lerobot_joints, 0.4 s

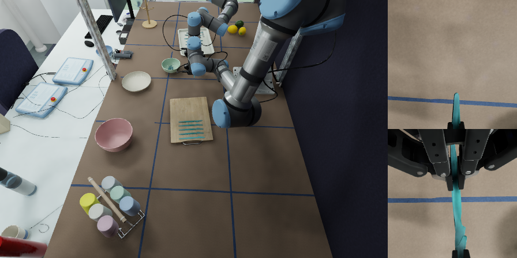R joints 29 -48 95 -95 109 -21, 413 -71 93, 0 0 -100, 100 -1 0, 10. L joints -30 -126 -91 -118 -115 -171, 408 24 90, 1 -38 -93, 100 6 -1, 9. Camera 375 1115 994, 2 -57 -82, -100 -3 0
{"right_j1.pos": 28.8, "right_j2.pos": -48.2, "right_j3.pos": 94.9, "right_j4.pos": -95.3, "right_j5.pos": 109.1, "right_j6.pos": -20.6, "right_grip.pos": 11, "left_j1.pos": -29.9, "left_j2.pos": -126.5, "left_j3.pos": -90.7, "left_j4.pos": -118.4, "left_j5.pos": -115.3, "left_j6.pos": -170.9, "left_grip.pos": 10}

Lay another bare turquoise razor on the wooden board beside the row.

{"right_j1.pos": 31.2, "right_j2.pos": -49.8, "right_j3.pos": 94.7, "right_j4.pos": -94.1, "right_j5.pos": 110.5, "right_j6.pos": -22.5, "right_grip.pos": 0, "left_j1.pos": -32.8, "left_j2.pos": -121.9, "left_j3.pos": -92.6, "left_j4.pos": -119.8, "left_j5.pos": -120.3, "left_j6.pos": -161.8, "left_grip.pos": 0}
